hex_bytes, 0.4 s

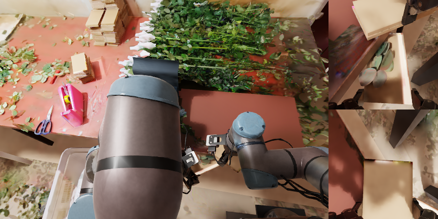R 181 772 194, 0 100 0, -66 0 -75, 78. L 38 822 153, 42 89 16, 36 0 -93, 78. Camera 781, -10 87 48, 99 11 0

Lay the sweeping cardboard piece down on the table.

8077FF7E58008008008FF80784D8057E7800832935
